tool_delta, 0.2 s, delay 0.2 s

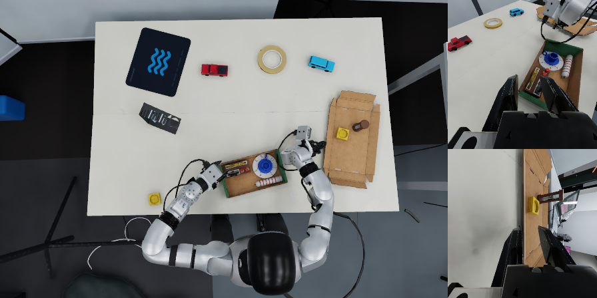R 370 1175 149, 79 52 33, 57 -81 -9, 26. L -6 1103 55, 64 53 56, 66 0 -75, 36. Camera 1222, 0 99 11, 100 0 0

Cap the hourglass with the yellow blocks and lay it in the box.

R491490521501501500491 L500500500500500500499
